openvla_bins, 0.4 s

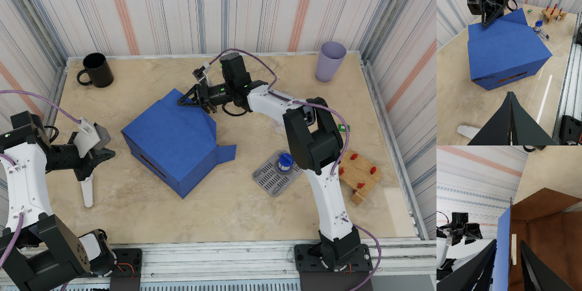R -103 -119 965, -96 24 17, 23 22 95, 34. L -271 23 828, 66 -3 75, 51 75 -43, 0. Camera 936, -1 -50 -87

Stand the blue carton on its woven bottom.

129 128 129 128 128 128 0 128 128 128 128 128 128 0
